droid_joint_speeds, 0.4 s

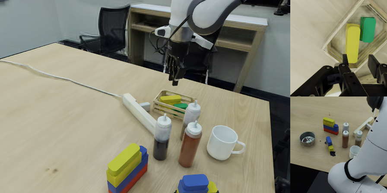R joints -14 30 17 -107 -12 136 -41, 639 24 146, 0 -1 -100, -77 64 -1, 38. Camera 353 608 494, 49 -67 -56, -79 -61 5

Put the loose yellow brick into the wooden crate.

[-0.01, -0.05, 0.01, 0.00, 0.02, -0.06, -0.01, 0.57]
